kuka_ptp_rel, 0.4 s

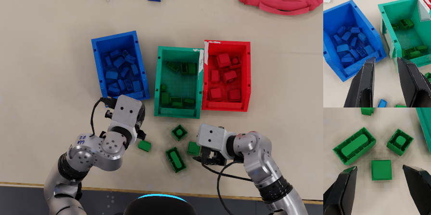R joints -34 -53 22 -18 15 41 68, 246 -76 58, 4 69 -72, 100 -9 -3, 52. L joints -43 31 -9 -34 -108 69 85, 311 82 141, 82 -18 -54, -23 -97 -4, 25. Camera 40 -7 1067, 28 3 -96, 11 -99 0

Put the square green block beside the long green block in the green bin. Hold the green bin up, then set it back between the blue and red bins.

R: PTP_REL {A1 -0.05, A2 0.02, A3 -0.13, A4 0.10, A5 -0.09, A6 -0.06, A7 0.19}
R: GRIP(49.8)
L: PTP_REL {A1 -9.11, A2 1.58, A3 -16.59, A4 7.42, A5 3.13, A6 -19.29, A7 1.82}
L: GRIP(24.0)
